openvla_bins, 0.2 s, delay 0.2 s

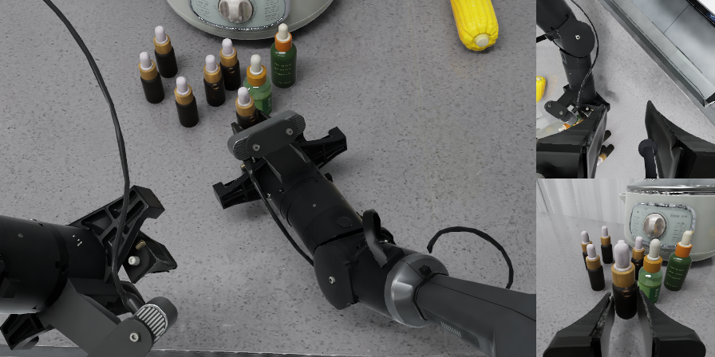R -17 -55 776, -44 -61 66, 88 -43 20, 21. L -96 75 545, 44 17 88, -69 69 21, 37. Camera 690, -2 -51 -86

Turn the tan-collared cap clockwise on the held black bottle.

128 134 138 128 128 128 28 128 128 128 128 128 128 97
